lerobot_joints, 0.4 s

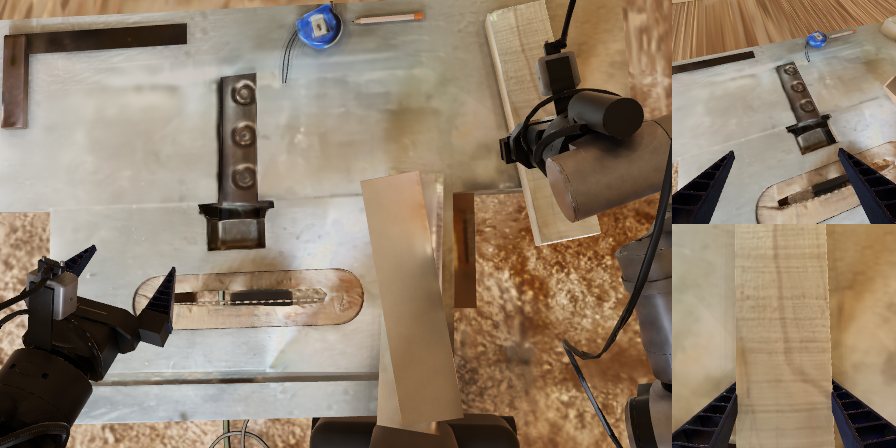R joints -43 -21 12 -78 -24 81 -80, 522 -196 20, 43 8 -90, 18 -98 0, 77. L joints 25 36 27 -142 56 60 97, 338 321 163, 77 -21 -60, -26 -97 0, 103. Camera 305 -5 873, 11 11 -99, 0 -99 -11
{"right_j1.pos": -42.9, "right_j2.pos": -21.4, "right_j3.pos": 12.3, "right_j4.pos": -77.8, "right_j5.pos": -23.7, "right_j6.pos": 81.0, "right_j7.pos": -79.8, "right_grip.pos": 74, "left_j1.pos": 25.2, "left_j2.pos": 36.2, "left_j3.pos": 26.6, "left_j4.pos": -141.8, "left_j5.pos": 55.8, "left_j6.pos": 59.9, "left_j7.pos": 96.6, "left_grip.pos": 100}

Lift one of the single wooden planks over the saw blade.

{"right_j1.pos": -43.4, "right_j2.pos": -22.1, "right_j3.pos": 12.0, "right_j4.pos": -80.2, "right_j5.pos": -24.4, "right_j6.pos": 83.8, "right_j7.pos": -79.4, "right_grip.pos": 57, "left_j1.pos": 25.2, "left_j2.pos": 36.2, "left_j3.pos": 26.6, "left_j4.pos": -141.8, "left_j5.pos": 55.8, "left_j6.pos": 59.9, "left_j7.pos": 96.6, "left_grip.pos": 100}
